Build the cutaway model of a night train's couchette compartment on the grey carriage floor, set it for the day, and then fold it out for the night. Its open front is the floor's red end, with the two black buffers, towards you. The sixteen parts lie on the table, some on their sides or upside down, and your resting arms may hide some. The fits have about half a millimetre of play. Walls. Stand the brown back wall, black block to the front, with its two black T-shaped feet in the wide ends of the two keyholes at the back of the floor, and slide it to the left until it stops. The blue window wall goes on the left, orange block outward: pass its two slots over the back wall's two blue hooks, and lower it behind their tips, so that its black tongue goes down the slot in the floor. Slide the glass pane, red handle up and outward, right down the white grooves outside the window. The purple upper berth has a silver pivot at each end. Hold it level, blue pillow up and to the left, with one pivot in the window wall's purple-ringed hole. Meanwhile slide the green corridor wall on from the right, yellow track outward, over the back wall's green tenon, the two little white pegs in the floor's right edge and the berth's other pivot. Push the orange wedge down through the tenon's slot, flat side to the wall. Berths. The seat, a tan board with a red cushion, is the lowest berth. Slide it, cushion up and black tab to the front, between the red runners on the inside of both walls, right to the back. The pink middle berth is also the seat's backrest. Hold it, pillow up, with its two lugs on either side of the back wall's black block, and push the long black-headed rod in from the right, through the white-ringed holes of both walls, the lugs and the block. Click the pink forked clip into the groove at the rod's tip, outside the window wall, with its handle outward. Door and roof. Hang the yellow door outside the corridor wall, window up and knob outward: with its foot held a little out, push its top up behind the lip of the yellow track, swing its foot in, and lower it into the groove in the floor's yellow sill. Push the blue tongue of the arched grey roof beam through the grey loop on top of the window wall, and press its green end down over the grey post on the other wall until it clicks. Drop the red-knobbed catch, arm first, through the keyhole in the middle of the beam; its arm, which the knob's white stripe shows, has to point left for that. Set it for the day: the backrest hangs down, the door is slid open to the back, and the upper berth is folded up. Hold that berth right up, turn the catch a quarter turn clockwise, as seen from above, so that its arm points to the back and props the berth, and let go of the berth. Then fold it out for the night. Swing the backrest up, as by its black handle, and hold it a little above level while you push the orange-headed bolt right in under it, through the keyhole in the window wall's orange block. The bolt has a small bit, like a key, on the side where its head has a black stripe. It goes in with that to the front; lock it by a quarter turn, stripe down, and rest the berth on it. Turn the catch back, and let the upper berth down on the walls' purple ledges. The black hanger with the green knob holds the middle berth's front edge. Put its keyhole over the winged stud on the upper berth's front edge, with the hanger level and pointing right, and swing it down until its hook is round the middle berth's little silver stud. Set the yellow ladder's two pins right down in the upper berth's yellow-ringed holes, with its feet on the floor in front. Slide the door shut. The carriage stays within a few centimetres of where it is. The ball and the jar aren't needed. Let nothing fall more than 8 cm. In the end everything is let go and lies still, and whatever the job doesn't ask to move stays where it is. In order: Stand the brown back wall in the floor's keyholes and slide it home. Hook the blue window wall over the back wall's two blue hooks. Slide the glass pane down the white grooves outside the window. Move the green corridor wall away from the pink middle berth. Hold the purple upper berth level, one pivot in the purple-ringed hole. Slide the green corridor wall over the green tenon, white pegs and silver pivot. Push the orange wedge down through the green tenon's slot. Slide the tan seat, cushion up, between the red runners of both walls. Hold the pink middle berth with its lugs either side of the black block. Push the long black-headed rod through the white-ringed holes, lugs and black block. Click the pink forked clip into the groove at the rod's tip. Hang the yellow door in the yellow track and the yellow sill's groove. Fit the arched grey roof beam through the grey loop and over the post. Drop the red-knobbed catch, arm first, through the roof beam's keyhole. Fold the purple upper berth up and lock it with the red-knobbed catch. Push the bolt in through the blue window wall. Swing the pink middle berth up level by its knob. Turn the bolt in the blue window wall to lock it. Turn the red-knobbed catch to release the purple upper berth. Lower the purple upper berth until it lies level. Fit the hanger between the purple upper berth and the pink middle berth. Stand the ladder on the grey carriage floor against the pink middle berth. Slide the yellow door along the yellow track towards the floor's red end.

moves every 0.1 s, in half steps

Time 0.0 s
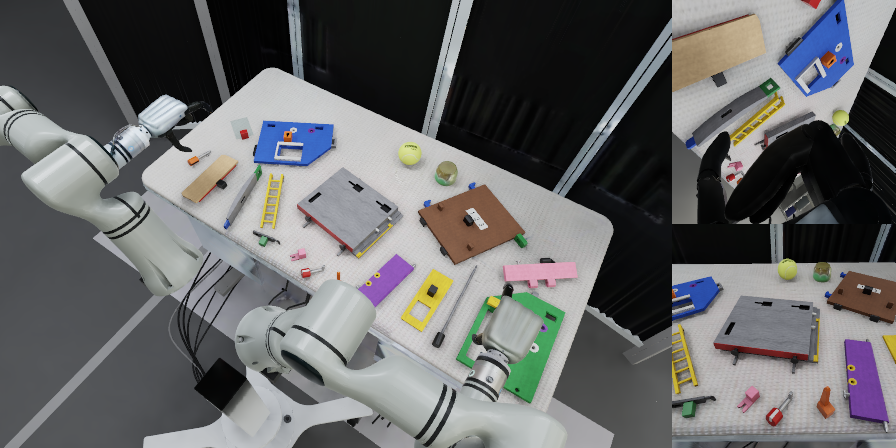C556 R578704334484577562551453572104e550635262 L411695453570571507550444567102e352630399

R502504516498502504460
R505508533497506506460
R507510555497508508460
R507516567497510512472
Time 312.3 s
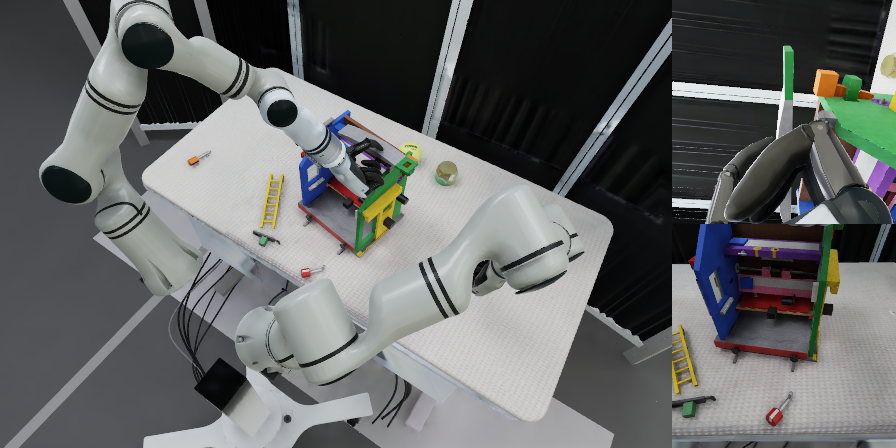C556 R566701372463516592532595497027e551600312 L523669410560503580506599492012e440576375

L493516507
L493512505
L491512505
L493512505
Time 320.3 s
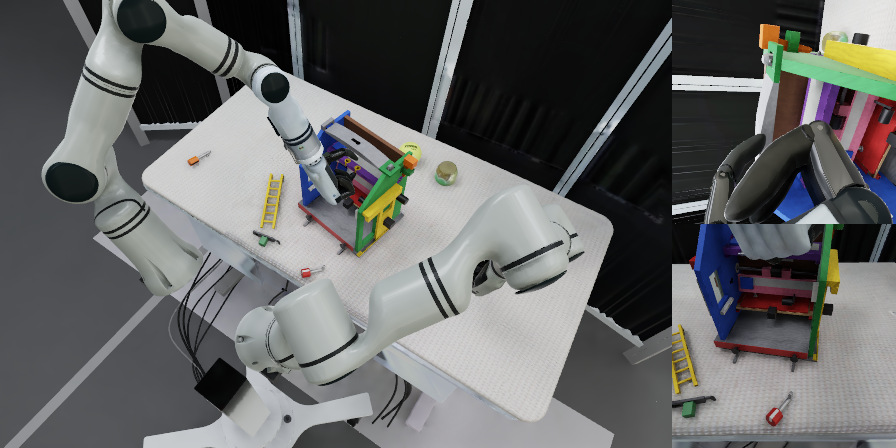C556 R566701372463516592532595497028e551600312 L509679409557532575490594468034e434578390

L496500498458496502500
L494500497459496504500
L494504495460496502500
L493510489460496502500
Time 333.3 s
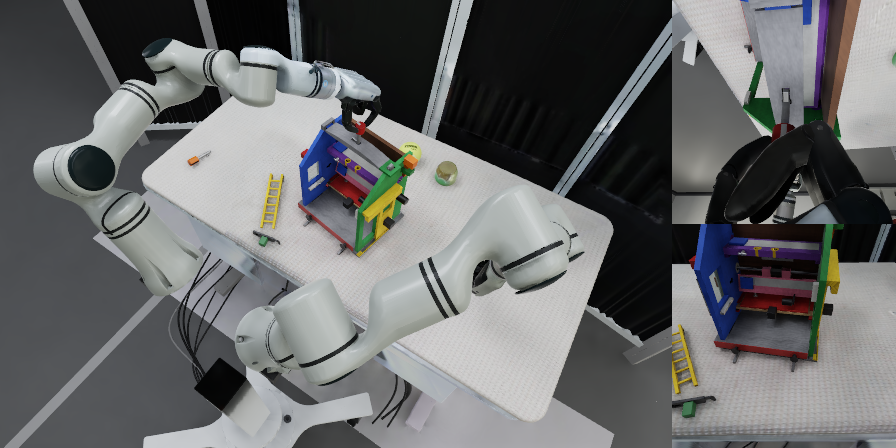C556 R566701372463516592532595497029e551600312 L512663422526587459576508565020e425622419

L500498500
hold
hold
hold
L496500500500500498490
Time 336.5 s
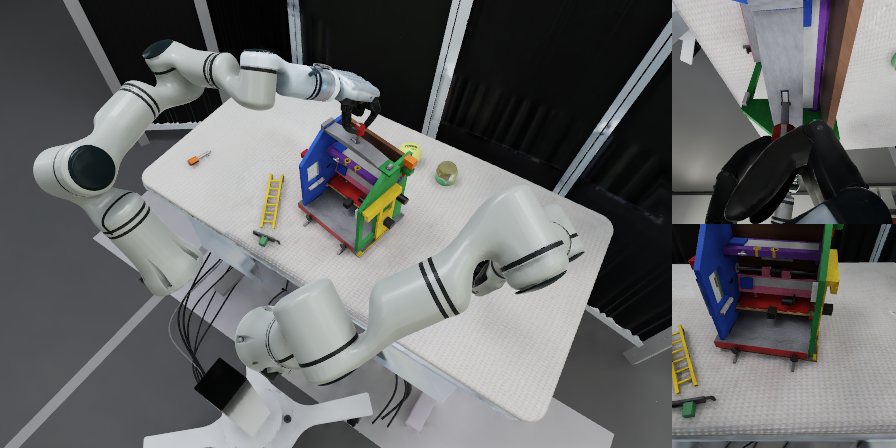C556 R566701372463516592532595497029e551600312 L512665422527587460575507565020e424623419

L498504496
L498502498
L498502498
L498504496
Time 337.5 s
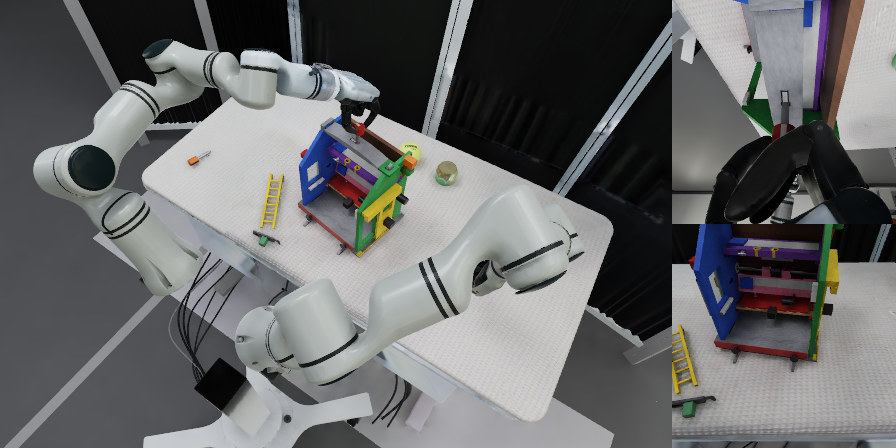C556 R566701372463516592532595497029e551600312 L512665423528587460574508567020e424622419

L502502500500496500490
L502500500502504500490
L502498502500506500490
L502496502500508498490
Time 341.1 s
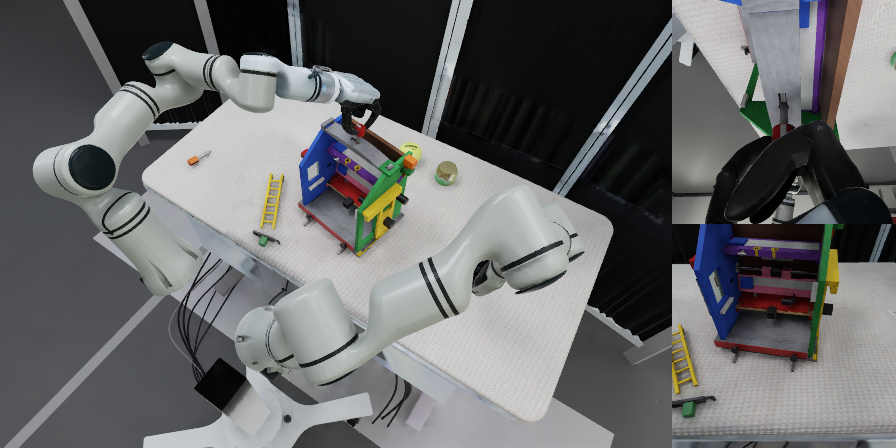C556 R566701372463516592532595497029e551600312 L512666423528587460576506565020e424624419

L496506496
L496506496
L496506496
L496506498
L496506498
L496506498
L496506498
L498504498
L500504500
L498504498
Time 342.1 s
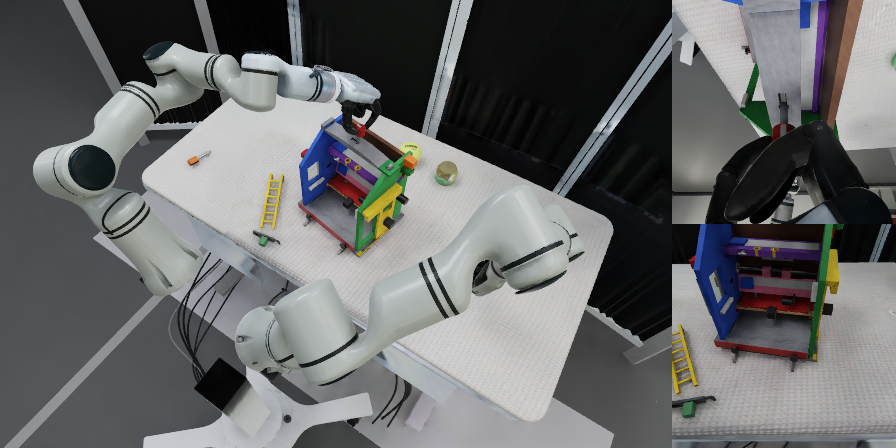C556 R566701372463516592532595497029e551600312 L512666423527587459575507565020e424623419

L498504498
L498504498
L498504498
L498504498
L498504498
L498504498
L498504498
L498504500498494500490
L498504500498488500490
L496504500500496502490
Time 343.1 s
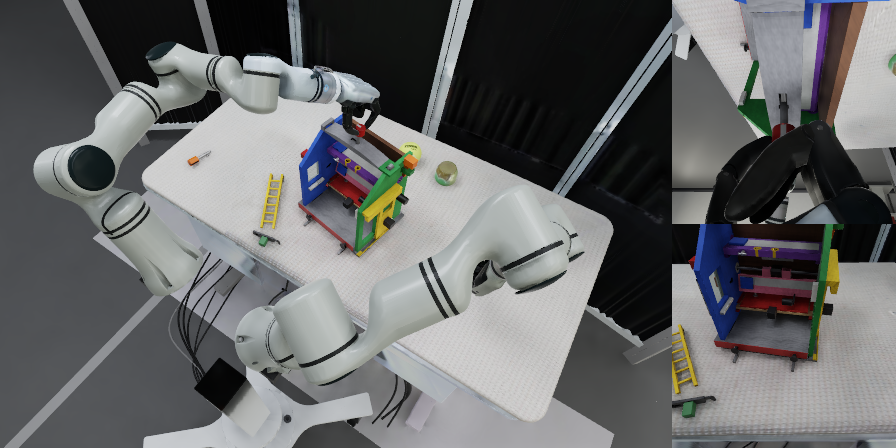C556 R566701372463516592532595497029e551600312 L512666423529587460573507568020e425623419

L494504499500504502490
L494504499500506502490
L496502500500508502490
L496502500
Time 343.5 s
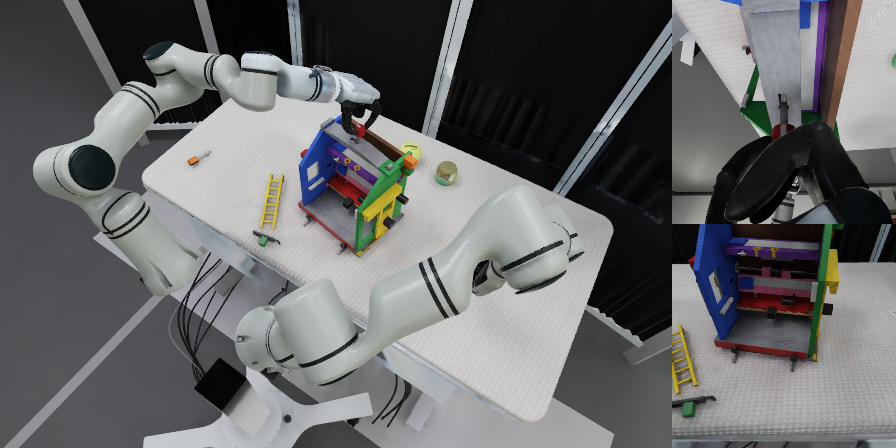C556 R566701372463516592532595497029e551600312 L512666423527587459576507565020e424624419

L496502500
L496504498
L496504498
L496504500
L496504500
L496504498
L496502498
L496502498500506502490
L496502496500512502490
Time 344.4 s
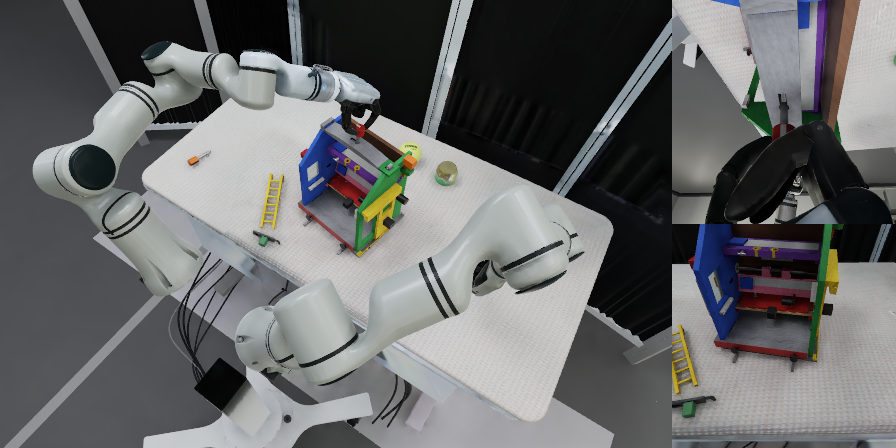C556 R566701372463516592532595497029e551600312 L512666423526587459577507563020e423624420

L496502496498508500490
L498502496
L498504496
L498504496
L498504496
L498504496
L498504496
L498504496
L498504496
L498504496
L500502496500494502490
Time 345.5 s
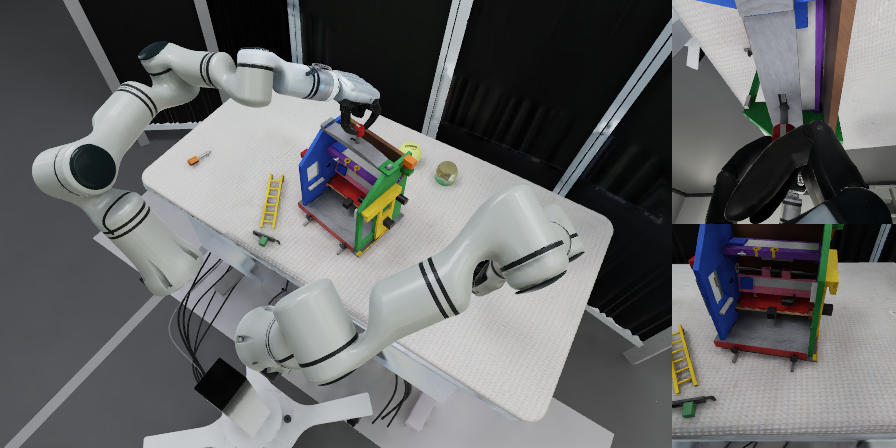C556 R566701372463516592532595497029e551600312 L512666423526587458578507562020e422624420

L500502496500488502490
L502502498500488502490
L502502500500488500490
L502502500500492500490
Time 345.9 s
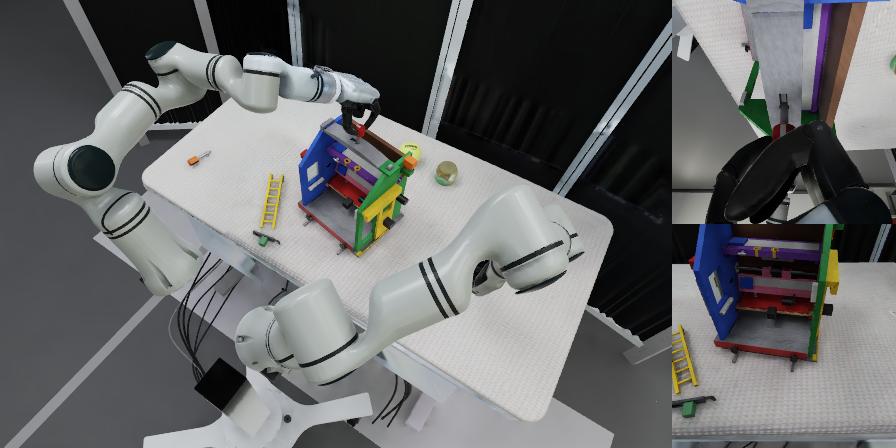C556 R566701372463516592532595497029e551600312 L512666422529587460573507568020e425623419

hold
hold
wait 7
L498502502500502496490
L496500504501506494490
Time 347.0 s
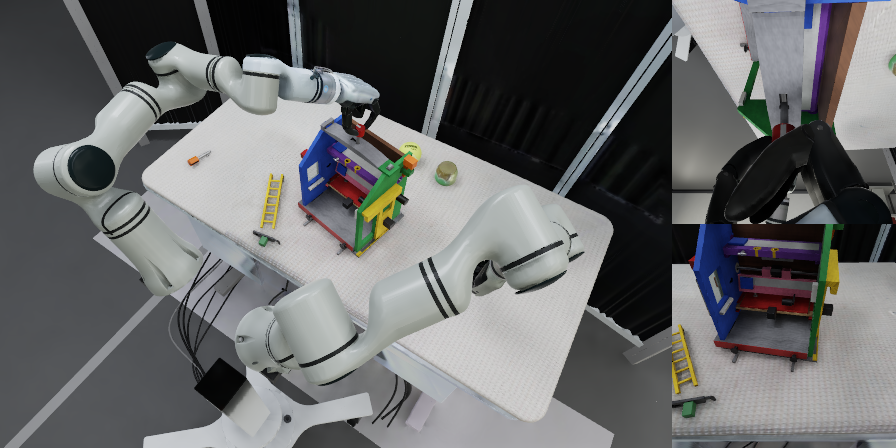C556 R566701372463516592532595497029e551600312 L512666423529587460573506568020e425624419

L496500504501506494490
L496498504501506494490
L498496504
L500496502
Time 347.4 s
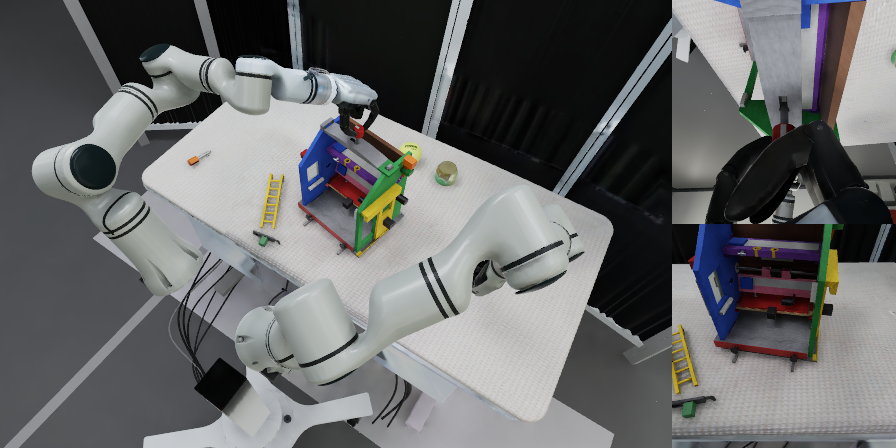C556 R566701372463516592532595497029e551600312 L511667423530586459576505565020e422625420

L500494502
L500494504
L500494504
L500496504
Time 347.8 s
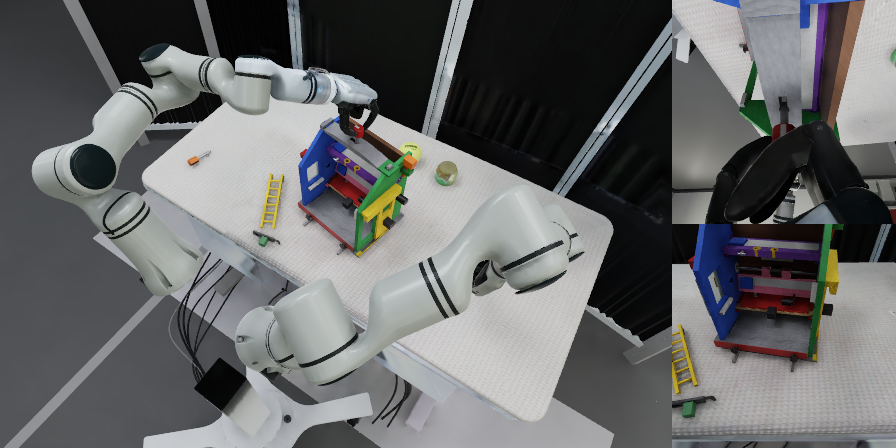C556 R566701372463516592532595497029e551600312 L511666423530586459576505565020e421625420

L500496502
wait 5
L500500502500500500520
L502500502500500500520
L502500500500500500515
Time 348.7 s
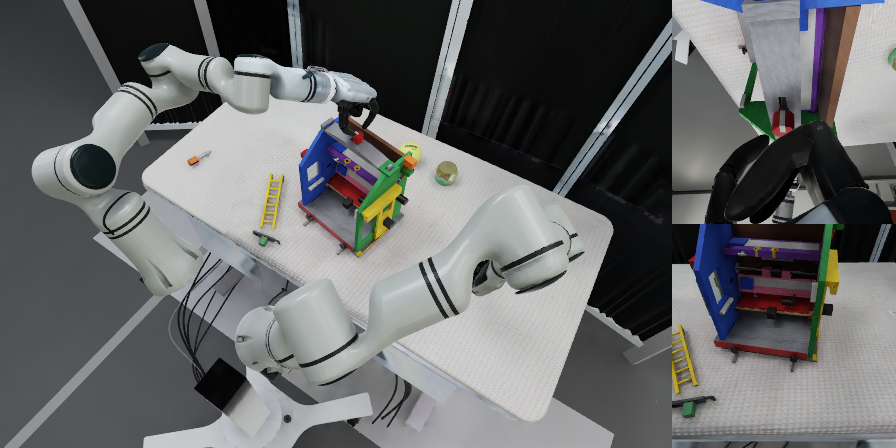C556 R566701372463516592532595497029e551600312 L511666423530586460576504565028e421625420

L502500496
L502502496
L502502496
hold
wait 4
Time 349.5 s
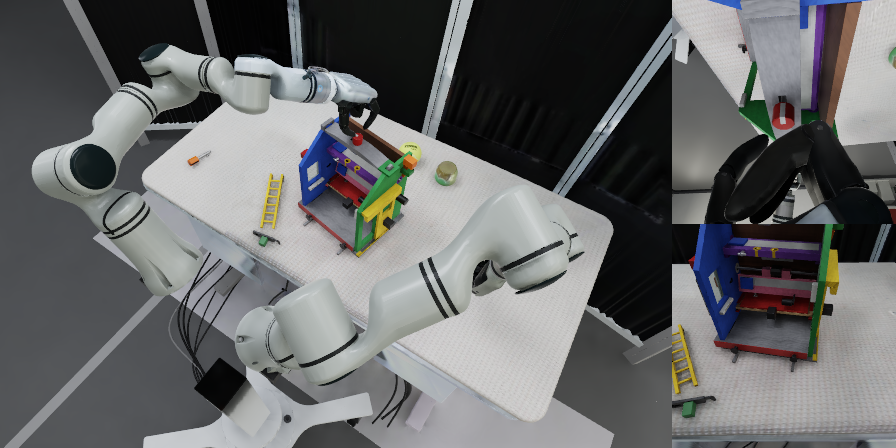C556 R566701372463516592532595497029e551600311 L511666423530586459576504565029e421625420

hold
R497494506502496496505 L498492502
R495490512505492494505 L498484504
R488480521511482489500 L495466512502500500500
R483474528516474485500 L493458513504500500500
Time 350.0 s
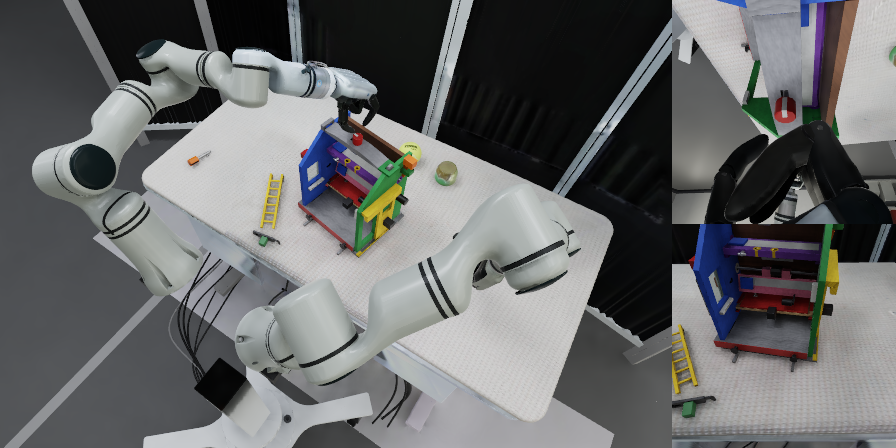C556 R564698375455513588537593505030e551599311 L511662423530586459576504564029e421623420

R483470532518472482500 L493464511514504499500
R485470533518472482500 L493476507522510500500
R483468532518472482500 L494494503530514503540
R483468532518472482500 L496504504534516503540
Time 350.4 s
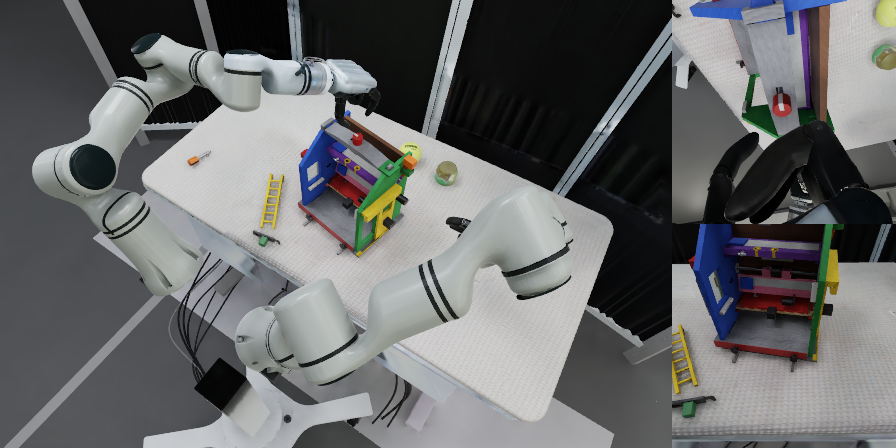C556 R560692382438509578545585526030e550597308 L510659424526592472581495558055e420621420

R483468532518470482500 L496508500536518506540
R482468534518470482500 L496510500536518504535
R483470532518472482500 L496510498536518504521e498522502
R483468532518472482500 L494510497536518504508
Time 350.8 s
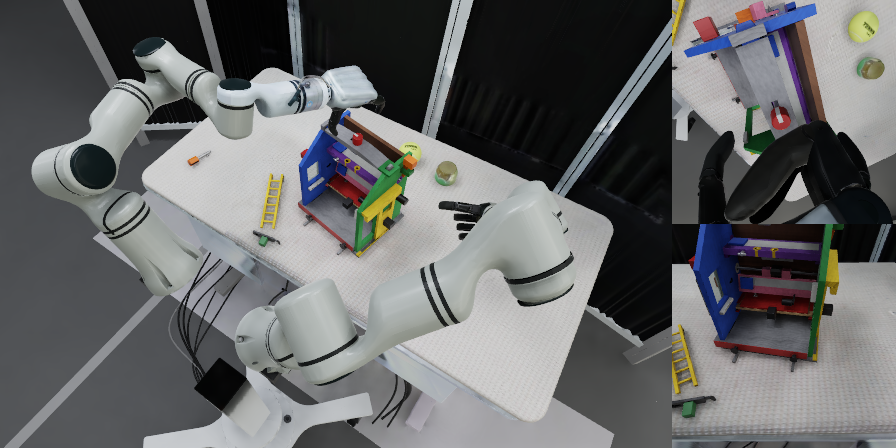C556 R556686389423509564548574547030e551597306 L509660424521597494588484544095e419623421

R483468532518472482500 L496510498536518504500
R482468534518472482500 L494512499536518506500
R484470535518472482500 L496510498536518504500
R482470534518470482500 L496510498536518504500
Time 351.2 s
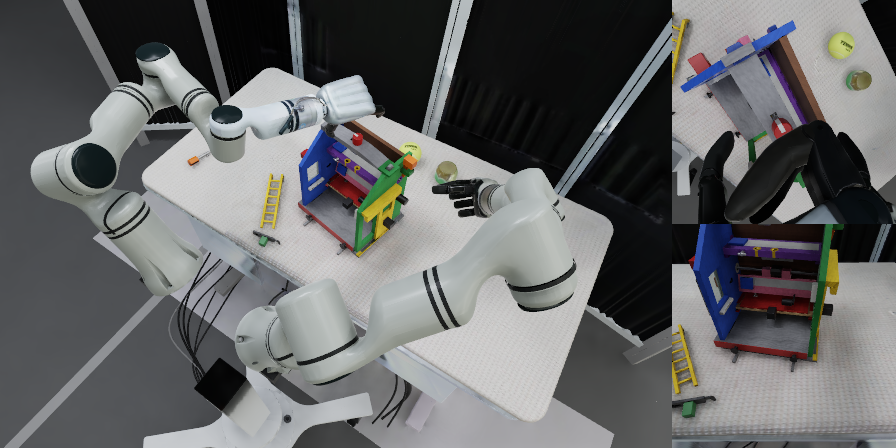C556 R552679396413514547545560566030e552599306 L508662424519597517593477527095e418626421

R482470534518470484500 L496510496536518504500
R479470532518470484500 L496510496536518504500
R479470532518470484500 L496512496536518504500
R480470534518470484500 L494512497536518504500e476528502
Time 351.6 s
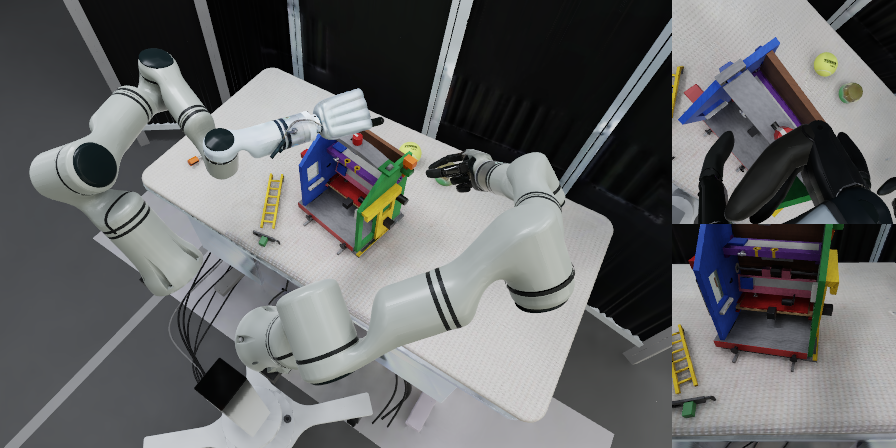C556 R548672403407521529535545582030e553602307 L508664423521590539596474509095e415629421

R479472534518472484500 L494512497536518506500e472528503
R475474532518470484500 L496512496534518505500
R469480533518470484500 L496510496534518503500
R464484535516472483500 L494510499536518504500
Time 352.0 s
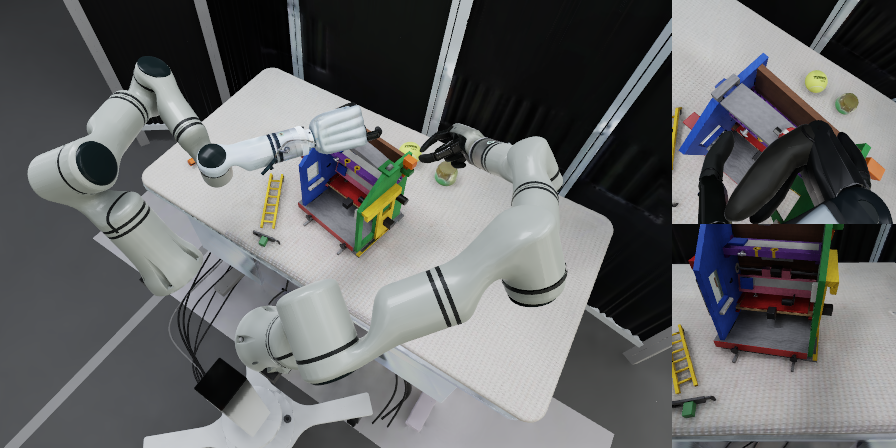C556 R543668409406531512521530593030e554607310 L507666422525579557597477489095e410634422

R458486534516470483500 L492510497538518504500
R460488536518470484500 L490510497538516504500
R458490536518470484500 L481514490538510506500
R456490534518470484500 L472516481538508506500
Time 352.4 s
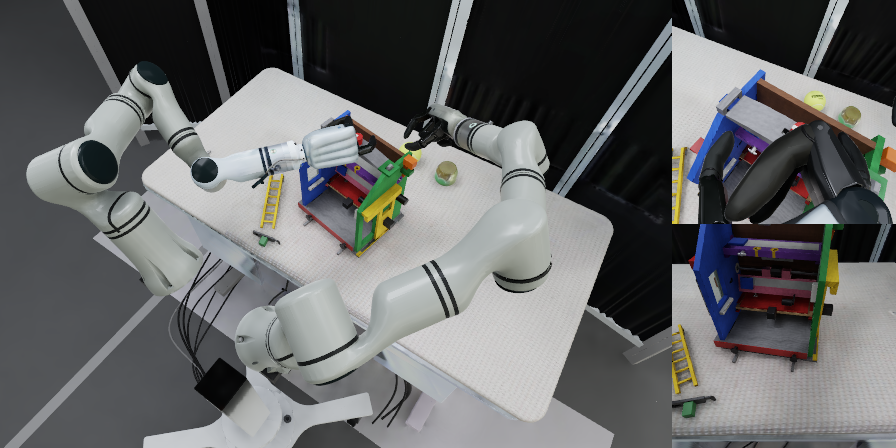C556 R536665417410543496503516599030e554612317 L505668420529561574596486474095e407637422

R456488534518470484500 L467518473536506506500
R456490534516470483500 L465518472538504506500
R456490534516470483500 L467522473535502508500
R454490534516470483500 L470526477535502510500e489544487
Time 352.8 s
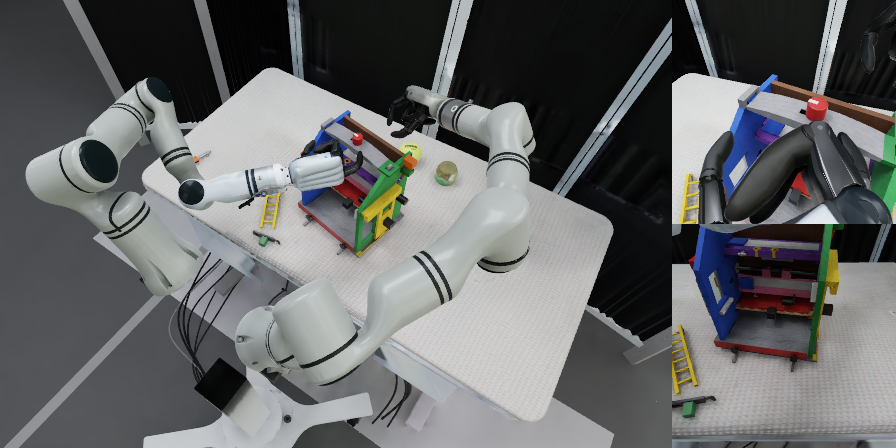C556 R527663424420557483481503598030e551616325 L497673414528538588595501469095e406645419

R451502523513476489500 L481536486533500513500e495540485
R448512513509482493500 L489544493532496517500
R456522502505490494500 L496550498532494519500
R462522496 L500554502530494521500
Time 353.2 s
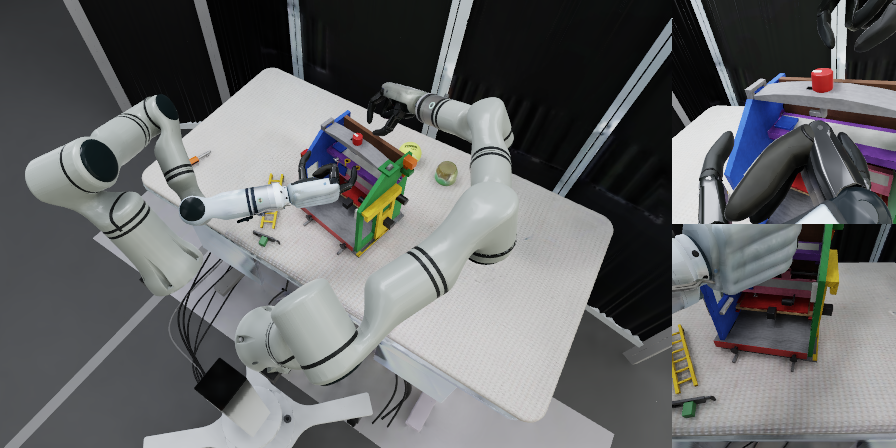C556 R518666426424561478472500596030e550618328 L496681413522521595595519474095e408651417

R484516494 L502532500517496514500
R500508498 L502526500513496511500
R502504500 L502528502519496512500
R498504500 L500534504519496512500
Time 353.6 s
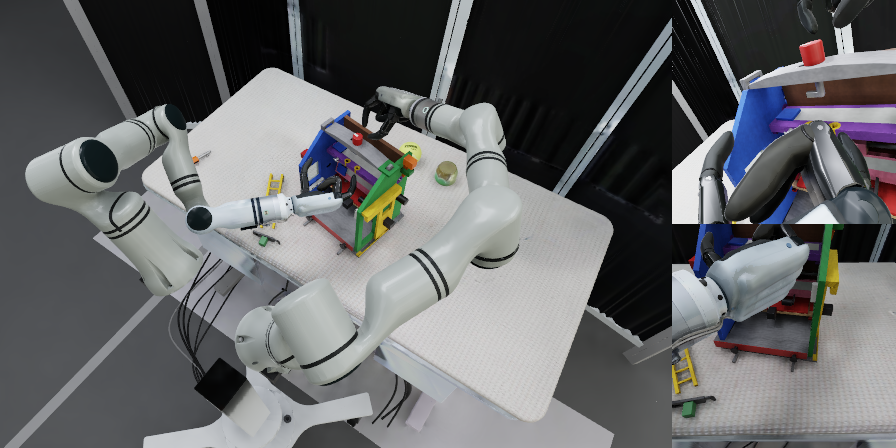C556 R516667425424561479473499596030e550619327 L496688414518510598593531480095e411654415

L500520502511498507500
L500514502509498507500
L502514502511496507500
L502516502509496507500
